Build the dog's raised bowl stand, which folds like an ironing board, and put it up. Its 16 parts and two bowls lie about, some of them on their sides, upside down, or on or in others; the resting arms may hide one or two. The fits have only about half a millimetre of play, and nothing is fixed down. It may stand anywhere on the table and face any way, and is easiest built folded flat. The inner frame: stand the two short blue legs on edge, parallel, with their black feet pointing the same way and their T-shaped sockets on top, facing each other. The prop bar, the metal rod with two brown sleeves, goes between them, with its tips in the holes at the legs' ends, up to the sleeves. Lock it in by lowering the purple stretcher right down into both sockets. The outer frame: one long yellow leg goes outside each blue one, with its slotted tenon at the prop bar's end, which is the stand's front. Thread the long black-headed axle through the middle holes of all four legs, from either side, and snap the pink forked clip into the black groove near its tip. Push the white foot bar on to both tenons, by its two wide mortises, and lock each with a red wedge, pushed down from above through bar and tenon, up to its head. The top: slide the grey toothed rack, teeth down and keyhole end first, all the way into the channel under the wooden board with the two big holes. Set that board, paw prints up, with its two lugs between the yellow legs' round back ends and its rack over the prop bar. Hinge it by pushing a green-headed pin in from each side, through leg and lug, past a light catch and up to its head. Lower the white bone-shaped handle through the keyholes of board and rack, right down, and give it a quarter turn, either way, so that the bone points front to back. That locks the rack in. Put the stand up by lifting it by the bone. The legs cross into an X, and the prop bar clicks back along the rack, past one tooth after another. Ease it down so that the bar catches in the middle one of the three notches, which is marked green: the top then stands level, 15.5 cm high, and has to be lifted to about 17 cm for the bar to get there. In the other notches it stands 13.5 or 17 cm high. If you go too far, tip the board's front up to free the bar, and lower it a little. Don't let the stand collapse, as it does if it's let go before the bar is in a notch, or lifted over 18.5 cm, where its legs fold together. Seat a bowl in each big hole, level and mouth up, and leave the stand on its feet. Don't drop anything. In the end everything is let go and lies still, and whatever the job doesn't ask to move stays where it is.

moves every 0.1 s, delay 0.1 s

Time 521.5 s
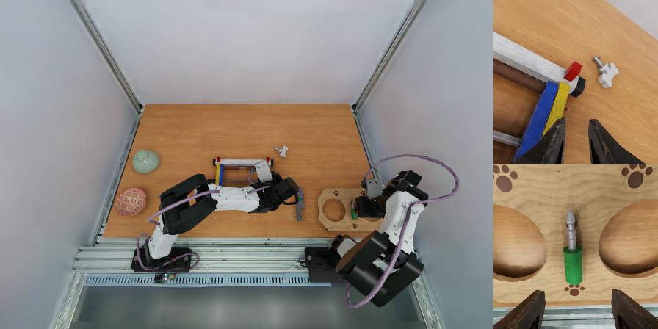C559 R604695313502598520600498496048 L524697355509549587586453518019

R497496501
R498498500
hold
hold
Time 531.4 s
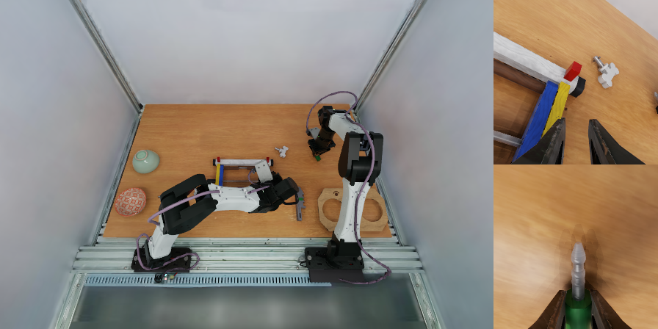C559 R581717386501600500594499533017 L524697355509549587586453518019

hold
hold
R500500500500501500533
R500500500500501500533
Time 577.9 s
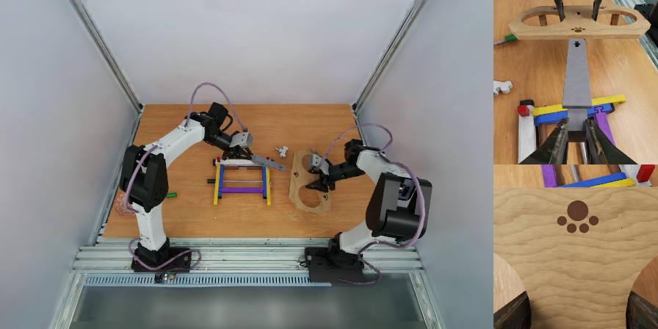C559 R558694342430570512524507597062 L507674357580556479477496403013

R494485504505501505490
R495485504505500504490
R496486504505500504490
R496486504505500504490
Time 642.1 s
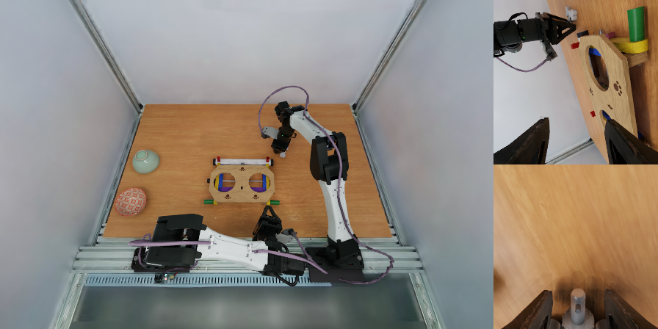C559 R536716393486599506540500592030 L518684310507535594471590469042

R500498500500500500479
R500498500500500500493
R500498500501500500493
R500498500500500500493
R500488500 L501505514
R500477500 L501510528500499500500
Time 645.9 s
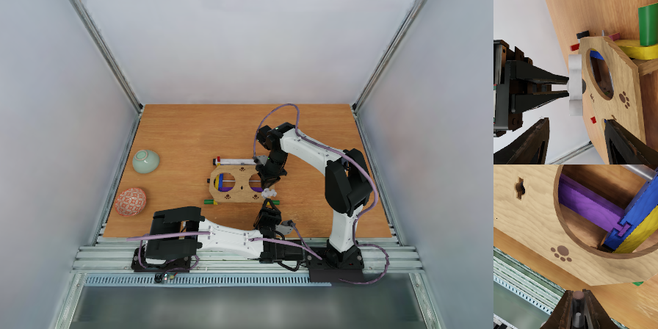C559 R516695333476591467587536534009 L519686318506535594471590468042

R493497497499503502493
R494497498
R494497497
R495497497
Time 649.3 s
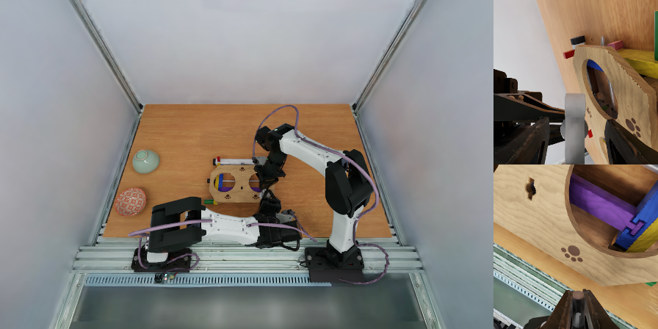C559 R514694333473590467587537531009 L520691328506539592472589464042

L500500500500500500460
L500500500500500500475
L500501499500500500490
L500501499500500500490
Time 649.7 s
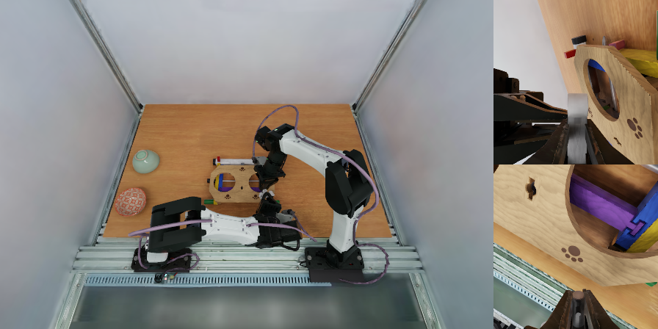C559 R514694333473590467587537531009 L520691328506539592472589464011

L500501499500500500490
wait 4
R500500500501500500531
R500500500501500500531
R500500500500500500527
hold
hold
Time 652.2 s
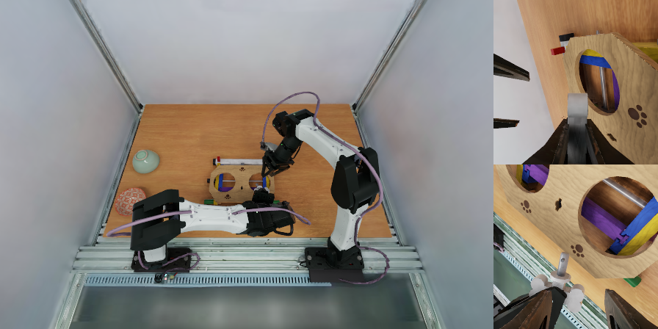C559 R518684342451581467572559537039 L515688332511559580483580443011

R490517507498492530500 L492499500473504488490
R491517507497492531500 L492499499472505488490
R491516507498492531500 L493497498472505487490
R492515506498493532500 L494495498472505487490
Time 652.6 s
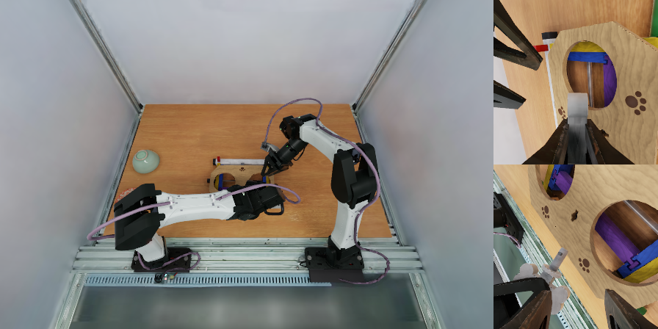C559 R517687344437569464556572541039 L511688334516573566489568427011

R492514505498493532500 L496494497473506486490
R493509502497495525500 L498492496473507485490
R495505500497498517500 L501487497474507484490
R497500498497500511500 L503483497474508483490
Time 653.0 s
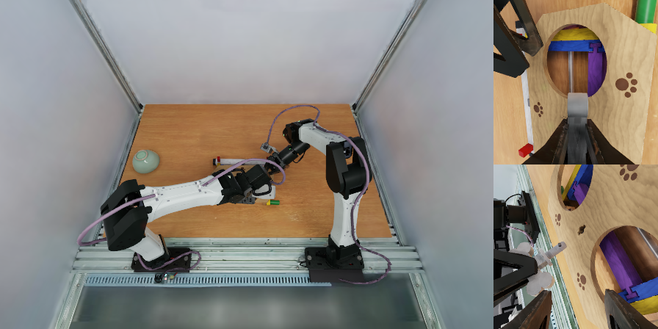C559 R515692346425552460534583545039 L504690336523587543498545411011

R498497499497501508500 L505480498475508482490
R499499499496501506500 L505478498476509481490
R500500498495501505500 L504479497476509481490
R500501498495501503500 L504479497476509481490
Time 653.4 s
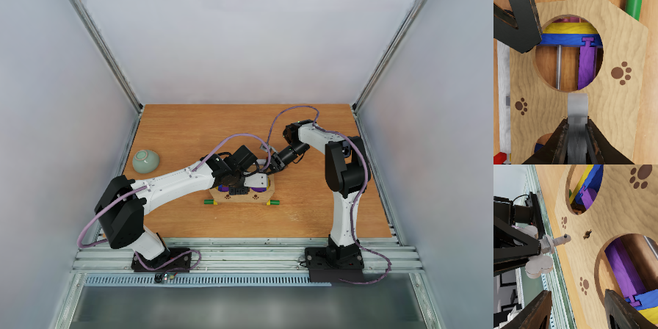C559 R515690346423549460529584546039 L500689338533592522503522403011

R501503498495501502500 L505480497475509481490
R500504498496501500500 L505490497481509485490
R500503499 L506500496487509489490
R500502499 L506506494492509492490
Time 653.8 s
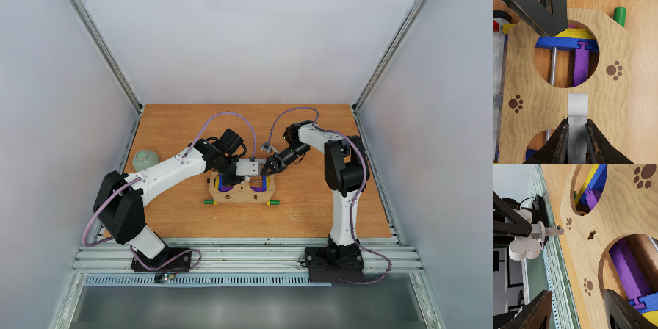C559 R515690346421546459528586543039 L498686340543590506504504400011

L506505495495508492490
R501502499 L504507498496507493490
L503509499496506494490
L505508501498506494490
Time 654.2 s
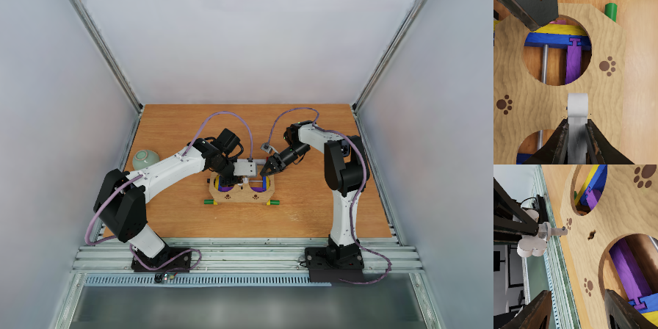C559 R515690346421546459528586543039 L497688339544590502502501400011

L506508502498505494490
L506507501498505494490
L507504501498505494490
L508502501499505493490
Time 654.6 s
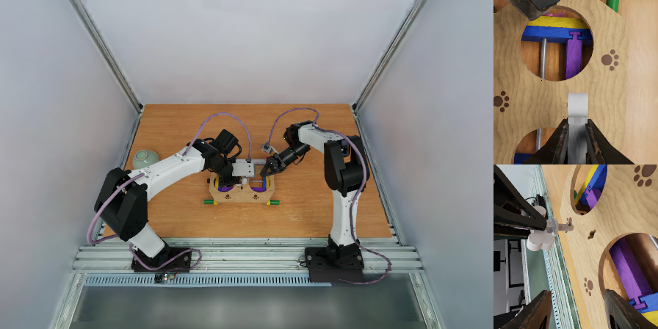C559 R515690346421546459528586542039 L495690340544590501502501400011

L509501500499505493490
L509500500498505494490
L509499500498504494490
L509499500498504494490
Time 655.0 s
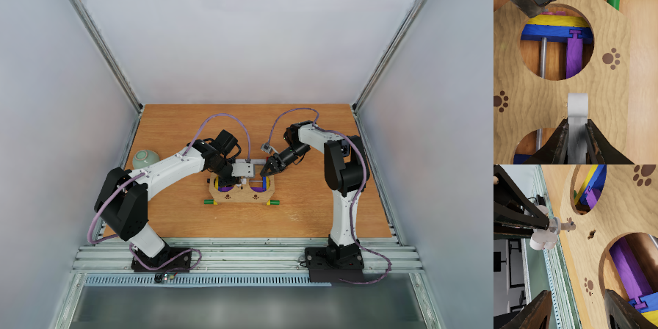C559 R515690346421546459528586542039 L495691340544590500501500400011

L509498500499504494490
L508497500500503495490
L506496500500502497490
L503498500
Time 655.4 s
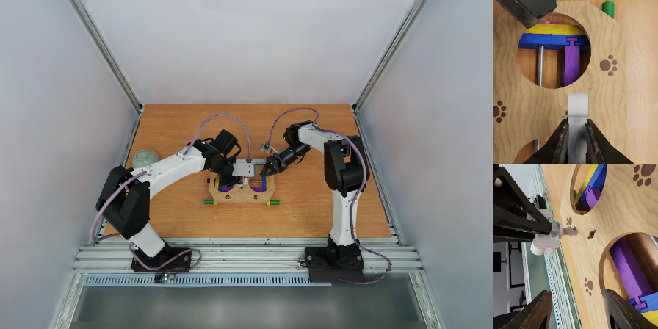C559 R515690346421546459528586542039 L497691340549587498498499400011

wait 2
L500498501
L500498501
L500498501
L500498501
L500498501
hold
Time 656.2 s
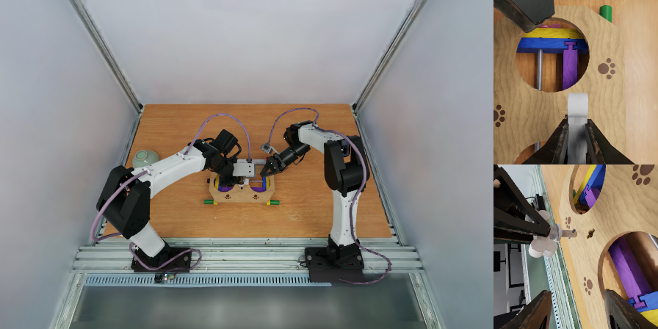C559 R515691346421546459528586542039 L498691340549587498497499400012

hold
hold
hold
hold
L499503501
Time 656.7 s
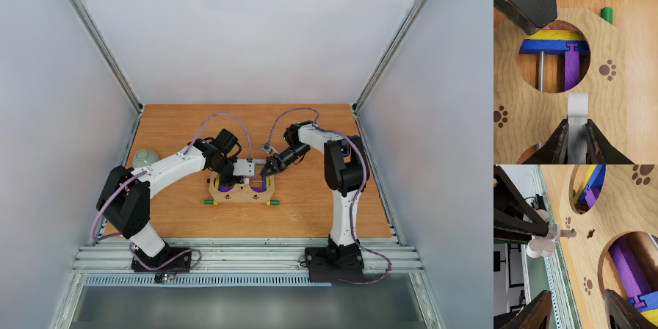C559 R515691346421546459528586542039 L498690340549587498497499400012

L500504503
L500506503
L500508503
L500506503
L500504503
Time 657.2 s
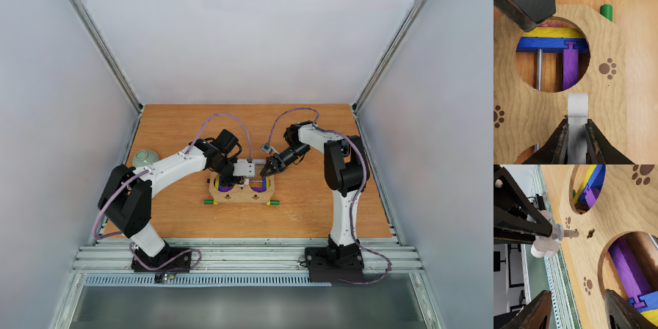C559 R515691346421546459528586542039 L498691340548587497497498400012

L500504503
L500504503
L500504503
L499504501
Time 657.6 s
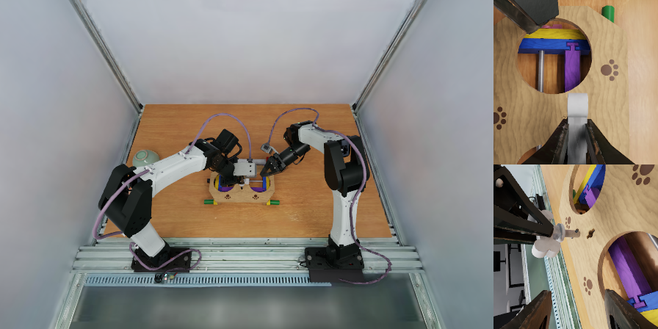C559 R515691346421546459528586542039 L498691340549587498497499400012

L498504500
L498503499
L497504498
L497503498
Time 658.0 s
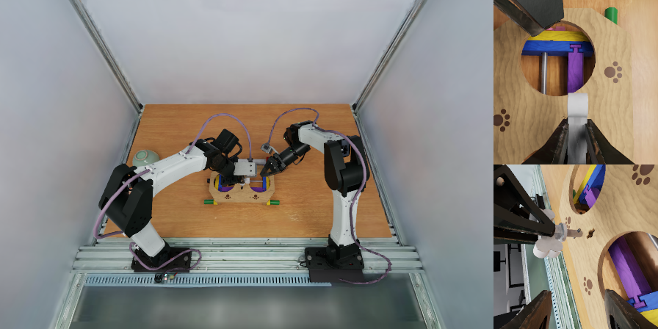C559 R515691346421546459528586542039 L499692341549587498497500400012

L498502498
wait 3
L500501499
L499503499
L500504499
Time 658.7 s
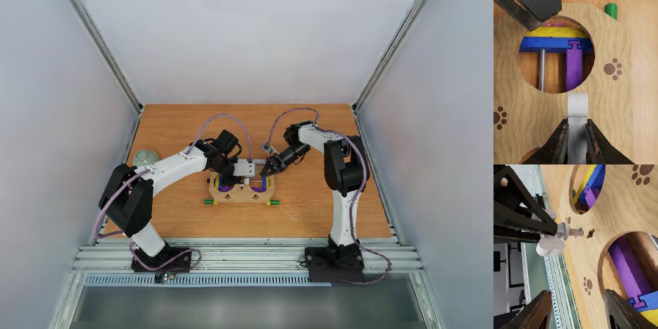C559 R515691346421546459528586542039 L498693340549587498498499400012

L500504500
L501504502
L502504502
L502505502500500499490
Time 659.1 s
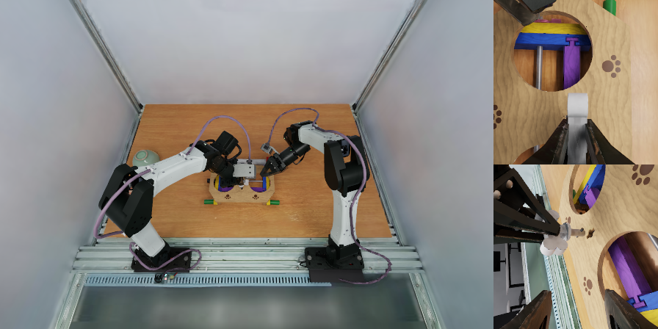C559 R515691346421546459528586542039 L498694340548588498498499400012

L501505502
L501505502
L502505502
L502505501
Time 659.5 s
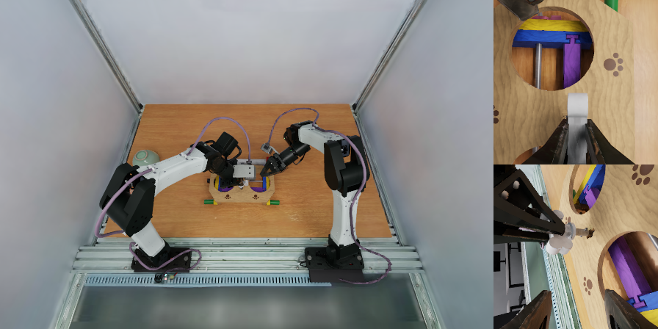C559 R515691346421546459528586542039 L497695340548588497498498400012

L503505501
L502505501
L502507501
L502509501
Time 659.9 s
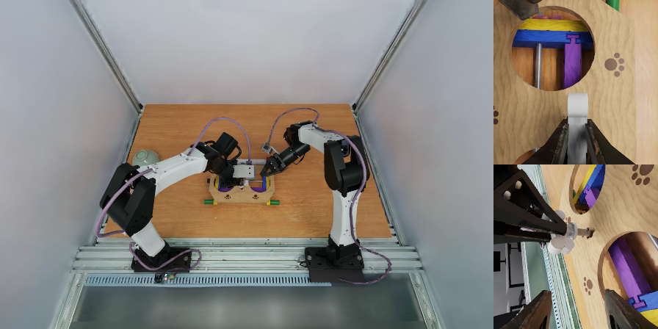C559 R515691346421546459528586542039 L498695340549587498498498400012

L502511501
L500500500
L500500500
L500497500
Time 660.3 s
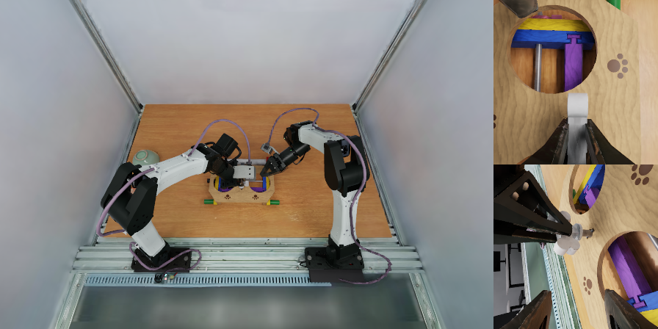C559 R515691346421546459528586542039 L498697340549587498498499400012

L500497500
L500498500
L500500500
L500502500
L500503500
L500505501
L501507501
L501508500
L502509499
L502509499
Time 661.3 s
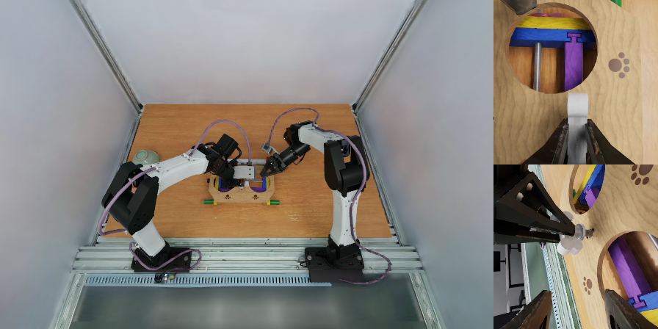C559 R515691346421546459528586542039 L498698341549587497498498400012

L502509499
L502509499
L502509499
L502506499
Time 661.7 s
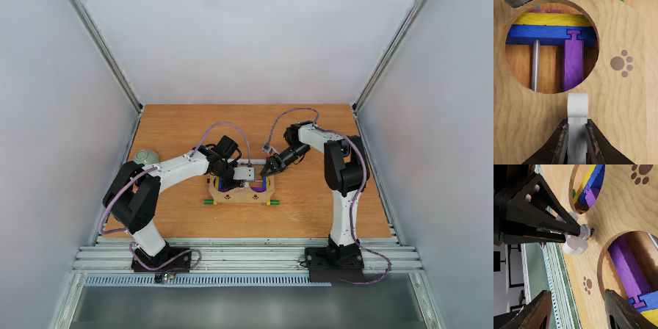C559 R515691346421546459528586542039 L498700341549587498498499400012

L502505499
L502503499
L502503499
L502503499
L502503499
L502503499
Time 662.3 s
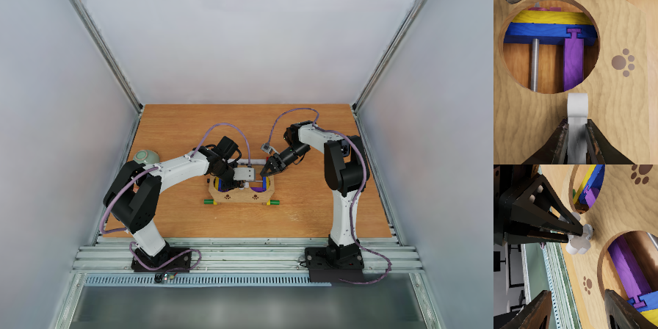C559 R515691346421546459528586542039 L498701341549587498498499400012

L501502500
hold
hold
hold
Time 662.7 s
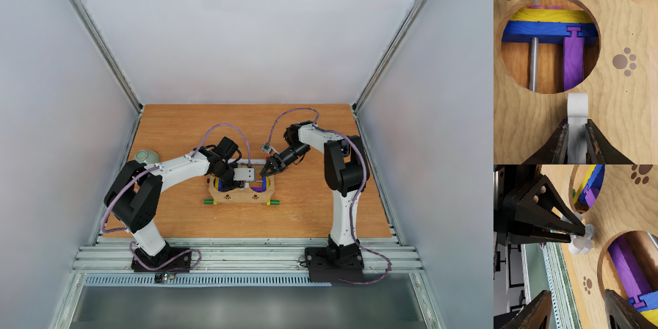C559 R515691346421546459528586542039 L498701341549587498498498400012

R514499500502502497500 L501500501501492499490
R528498501503504495500 L501500501501484499490
R541496501505507492500 L500500501501478499490
R547490502509507491500 L500500502501477500490
R545483501512505492500 L500500502500478500490
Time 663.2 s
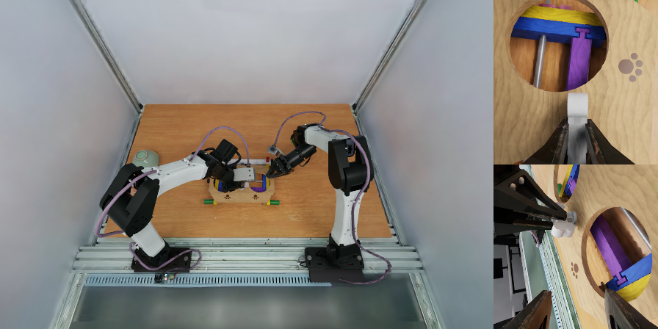C559 R523694346421549462536586537039 L498701341550587504510499401012

R544482501513504491500 L500500502499478500490
R545486499511504491500 L500500502499478500490
R546489496509504490500 L500500502499478500490
R548489495509504489500 L499500501500478500490
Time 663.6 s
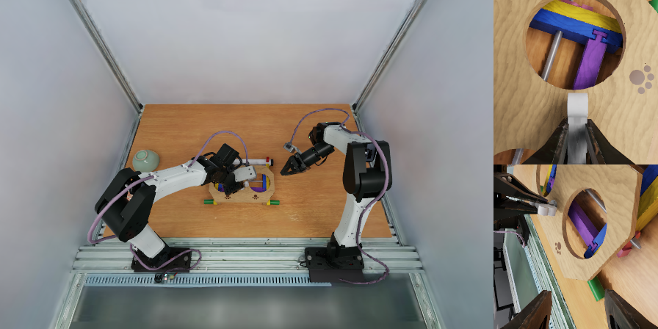C559 R537691348423558473546580539039 L498701341548587514529499404012

R548488495509503489500 L499500501500477500490
R545488494509502489500 L499500501500478500490
R532489493507500492500 L499500501500483499490
R526490491506499493500 L498500501500485499490
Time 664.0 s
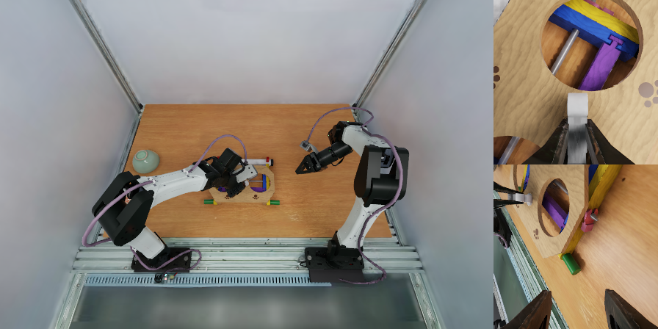C559 R553690349428567484558571540039 L498701341543587524548500412012

R522490491505499494500 L498500501500487499490
R522490492505499494500 L498500501500488500490
R521489493505500494500 L498500501500489500490
R517489493505499495500 L498500501500491500490
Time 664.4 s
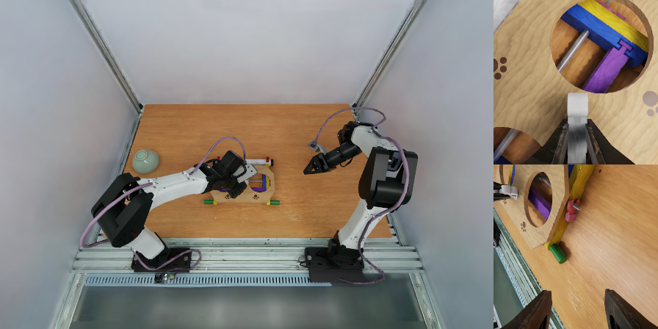C559 R559690348430570487561568540039 L498701342541587527556499417012

R513489493504498496500 L498500500500492500490
R511489493504498496500 L498500500500493500490
R510490493504498497500 L499500500500494499490
R510489494504498497500 L499500500500494499490
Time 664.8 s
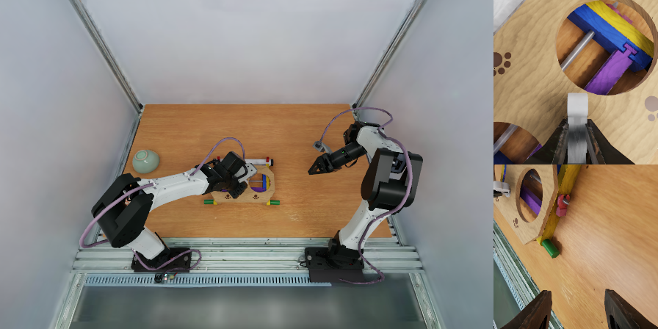C559 R563690348432572489564566539039 L498701342539587529561499421012

R509489495504499497500 L499500500501495499490
R506489494504498497500 L498500500501488500490
R503488495504498498500 L498500500501480500490
R501488495504497498500 L498500501500474500490
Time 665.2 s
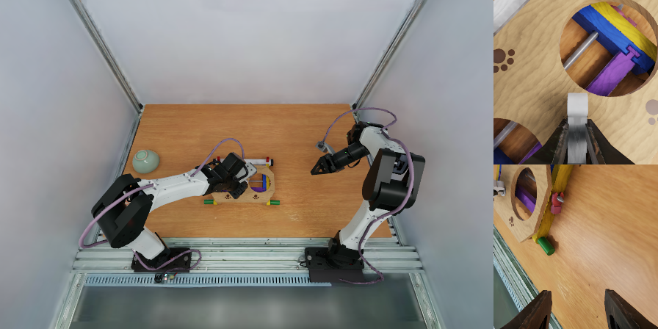C559 R565690348433574490565565539039 L498701342536587533567500426012

R501489495504497498500 L497500501500470499490
R501490495503497498500 L496500502500468499490
R501489495503497499500 L496500502499467499490
R501490495503498499500 L496499502499467499490
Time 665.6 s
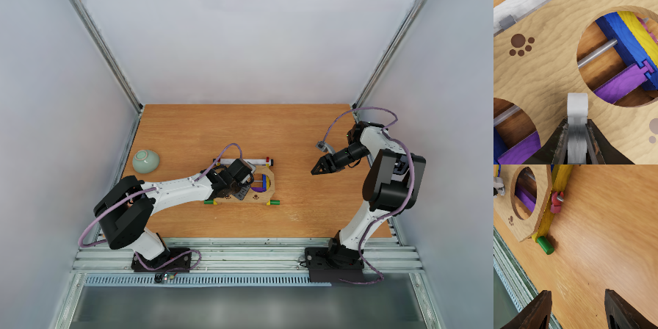C559 R565689348434574491566564541039 L497701342527586543584501446012

R500493497 L496499502498467499490
R501497499 L496500501499467500490
L496500501499467499490
R500502501 L496500500499467499490
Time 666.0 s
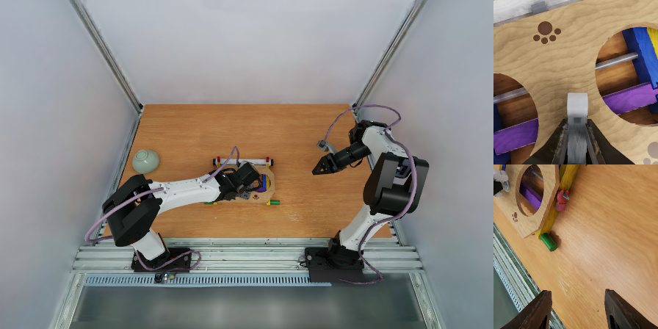C559 R565686347434575491565562543039 L497701342515586548595500469012

R500502501 L496500500499467499490
R500502501 L497500500499475499490
R500502501 L497500500499484499490
R500502501 L497500500499491499490
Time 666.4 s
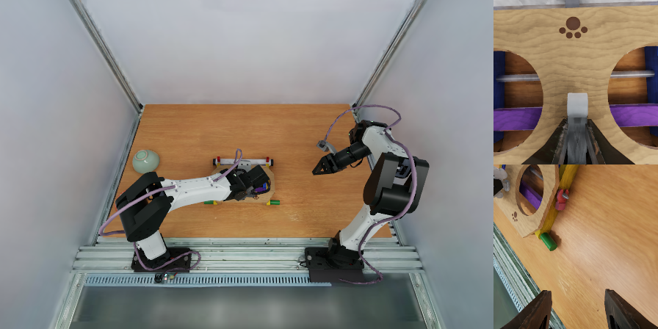C559 R565686347434575491565562543039 L496701342502586550600500497012

L498500500499495500490
L498499500499497501490
L498500500499497501490
hold
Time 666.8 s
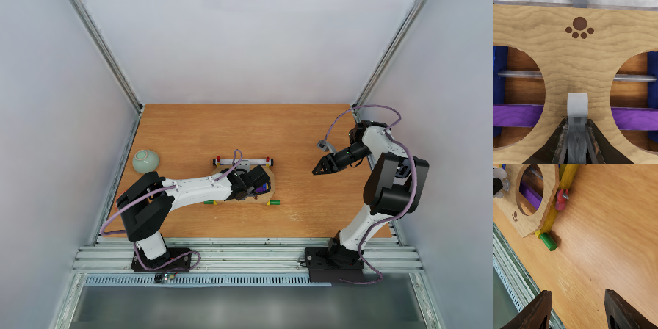C559 R565686347434575491565562543039 L496701342501587550600498500012

hold
hold
hold
hold
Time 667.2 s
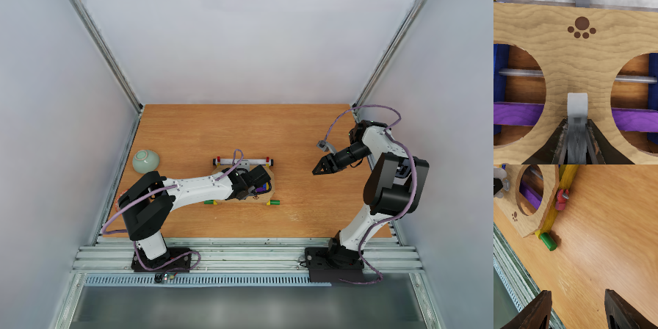C559 R565686347434575491565562543039 L496701342500587550600499502012

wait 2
L499490500
L499481500
L499474502
L500468504
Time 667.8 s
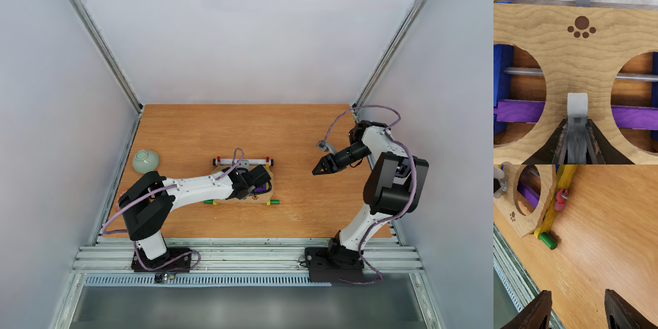C559 R565687347434575491565562543039 L495701341498588548600501502012

L502463506502500498490
L504459507503501497490
L504456510504500496490
L503455511505500495490
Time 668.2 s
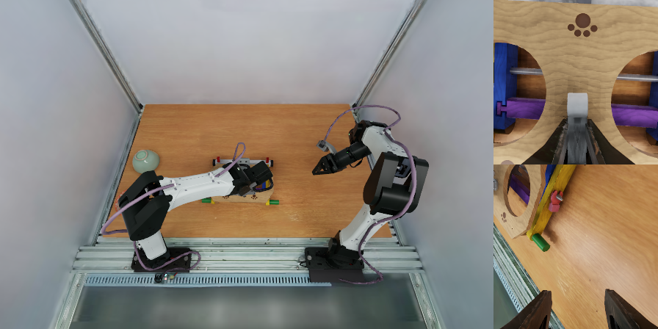C559 R565687347434575491565562543039 L495695341495589546600505502012

L503453513505500495490
L503452515505501495490
L503450516506501495490
L503451517506501495490
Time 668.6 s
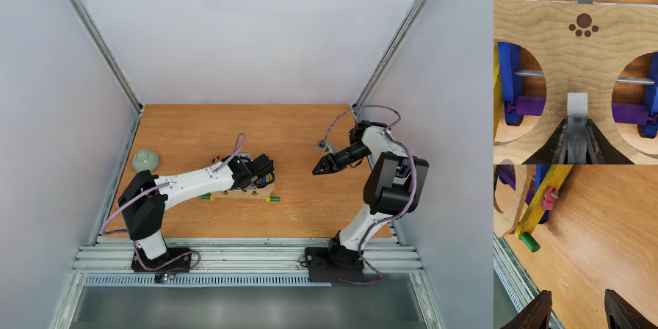C559 R565687347434575491565562543039 L495688343495589545600505503012

L503453518506501495490
L503455519506501495490
L502463516506502495490
L503468514505502496490
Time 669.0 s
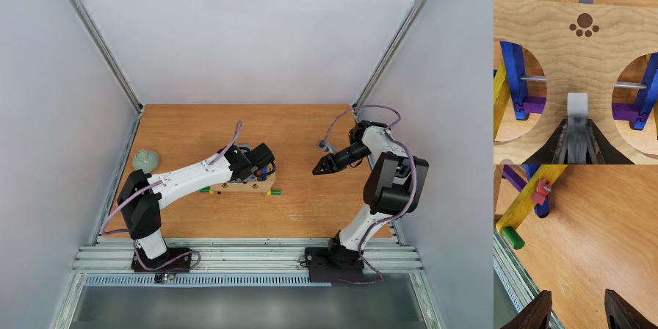C559 R565687347434575491565562543039 L495681346495589546600504503012

L503472513505502496490
L504470514505502496490
L503471513505502495490
L503471513506501495490
